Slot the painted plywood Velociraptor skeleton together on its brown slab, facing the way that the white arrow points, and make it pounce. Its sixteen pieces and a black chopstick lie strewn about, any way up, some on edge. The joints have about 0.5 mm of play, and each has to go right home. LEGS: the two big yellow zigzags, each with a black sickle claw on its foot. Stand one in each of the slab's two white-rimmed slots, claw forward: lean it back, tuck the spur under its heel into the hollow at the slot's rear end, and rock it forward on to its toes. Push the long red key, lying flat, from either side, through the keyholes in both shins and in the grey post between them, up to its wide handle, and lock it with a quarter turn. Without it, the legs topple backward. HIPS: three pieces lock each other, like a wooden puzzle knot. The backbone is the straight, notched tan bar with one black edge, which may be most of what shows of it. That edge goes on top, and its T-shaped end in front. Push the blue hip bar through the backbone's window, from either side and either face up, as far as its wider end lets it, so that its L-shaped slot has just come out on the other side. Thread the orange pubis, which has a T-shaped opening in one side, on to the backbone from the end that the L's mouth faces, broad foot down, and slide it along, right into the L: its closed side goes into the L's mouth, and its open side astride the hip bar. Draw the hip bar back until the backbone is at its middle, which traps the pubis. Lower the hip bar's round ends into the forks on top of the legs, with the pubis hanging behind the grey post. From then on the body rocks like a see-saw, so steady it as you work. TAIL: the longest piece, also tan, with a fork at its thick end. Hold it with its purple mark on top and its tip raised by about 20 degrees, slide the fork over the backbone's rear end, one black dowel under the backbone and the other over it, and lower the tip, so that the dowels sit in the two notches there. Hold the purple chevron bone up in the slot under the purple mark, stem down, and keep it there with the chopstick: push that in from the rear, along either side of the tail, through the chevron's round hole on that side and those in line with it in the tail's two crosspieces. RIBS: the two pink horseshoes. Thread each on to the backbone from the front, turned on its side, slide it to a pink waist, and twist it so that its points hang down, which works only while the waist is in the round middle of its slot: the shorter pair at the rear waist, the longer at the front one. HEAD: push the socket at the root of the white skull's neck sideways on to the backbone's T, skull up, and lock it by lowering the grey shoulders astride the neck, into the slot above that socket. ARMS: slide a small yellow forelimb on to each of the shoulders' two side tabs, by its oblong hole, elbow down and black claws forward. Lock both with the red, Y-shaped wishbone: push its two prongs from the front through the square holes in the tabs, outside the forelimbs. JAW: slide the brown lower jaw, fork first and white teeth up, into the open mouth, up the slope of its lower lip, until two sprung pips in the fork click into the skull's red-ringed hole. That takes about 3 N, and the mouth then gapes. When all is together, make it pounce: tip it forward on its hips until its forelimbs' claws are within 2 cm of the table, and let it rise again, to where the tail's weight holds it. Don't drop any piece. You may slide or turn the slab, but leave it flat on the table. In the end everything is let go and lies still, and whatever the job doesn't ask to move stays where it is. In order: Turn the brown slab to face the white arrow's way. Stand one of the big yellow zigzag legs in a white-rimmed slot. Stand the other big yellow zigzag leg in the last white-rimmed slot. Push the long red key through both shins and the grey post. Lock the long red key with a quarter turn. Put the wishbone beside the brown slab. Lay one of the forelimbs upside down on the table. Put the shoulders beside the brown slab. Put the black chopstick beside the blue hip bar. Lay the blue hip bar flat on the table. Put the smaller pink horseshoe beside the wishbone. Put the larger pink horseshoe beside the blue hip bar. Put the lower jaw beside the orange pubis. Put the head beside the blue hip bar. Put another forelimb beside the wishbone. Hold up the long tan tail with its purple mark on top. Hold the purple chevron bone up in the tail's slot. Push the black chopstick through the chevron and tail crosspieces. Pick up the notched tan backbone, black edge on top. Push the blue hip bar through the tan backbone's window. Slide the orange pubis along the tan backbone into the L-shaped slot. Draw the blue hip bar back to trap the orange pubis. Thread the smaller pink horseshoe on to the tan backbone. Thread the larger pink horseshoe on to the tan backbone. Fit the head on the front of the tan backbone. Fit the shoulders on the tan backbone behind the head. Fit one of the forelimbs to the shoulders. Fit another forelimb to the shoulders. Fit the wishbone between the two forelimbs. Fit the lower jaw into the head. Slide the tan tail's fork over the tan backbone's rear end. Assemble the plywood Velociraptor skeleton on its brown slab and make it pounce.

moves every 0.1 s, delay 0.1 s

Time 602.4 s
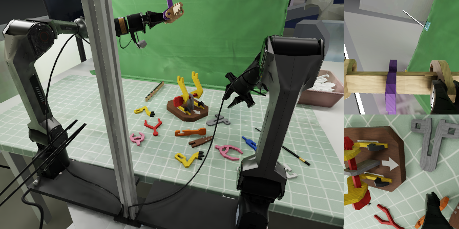C533 R553605430466587536544549425031 L495533461597487522482529594008

R533518487490522513500
R533518486490521513500
R532517485491521514500
R530516484491521514500
